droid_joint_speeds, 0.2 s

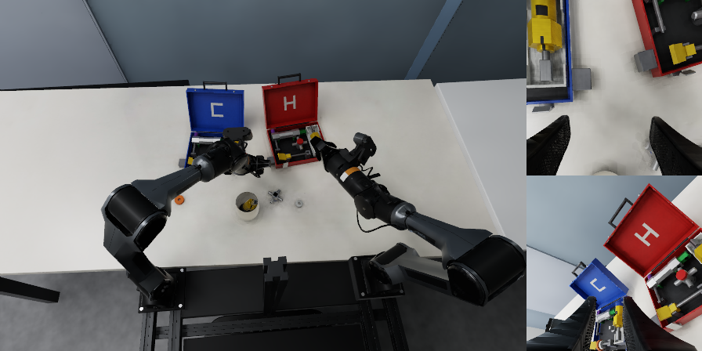R joints 27 67 -20 5 -28 57, 305 -146 220, 87 40 -27, -1 -53 -85, 23. L joints -40 99 -67 11 41 -45, 317 43 87, 33 -25 -91, -16 -97 21, 68. Camera -153 26 922, 47 -3 -88, -5 -100 0

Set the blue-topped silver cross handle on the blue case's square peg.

[0.00, 0.00, 0.00, 0.00, 0.00, 0.00, 0.77, -0.59, 0.26, -0.13, -0.02, 0.08, 1.18, 0.30]
